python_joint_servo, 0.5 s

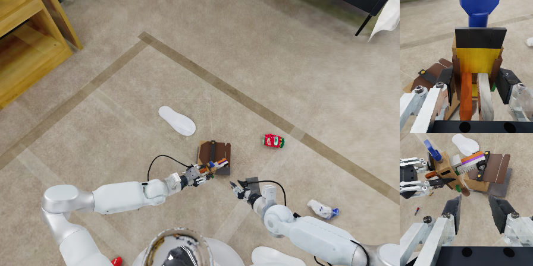R joints -82 -14 13 135 105 5 17, 384 -207 379, 63 38 -68, 24 -92 -30, 35. L joints -7 -50 80 -102 -63 -7 -13, 464 -105 311, 46 -79 -40, -87 -49 -4, 44. Camera 80 -30 1531, 43 -2 -90, -1 -100 2
right.servo_j([-1.434, -0.238, 0.224, 2.353, 1.829, 0.082, 0.293])
right.gripper.move(0.035)
left.servo_j([-0.126, -0.879, 1.399, -1.781, -1.096, -0.114, -0.227])
left.gripper.move(0.044)

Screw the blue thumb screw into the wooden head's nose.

right.gripper.move(0.036)
left.servo_j([-0.098, -0.791, 1.330, -1.706, -1.439, -0.138, 0.093])
left.gripper.move(0.000)
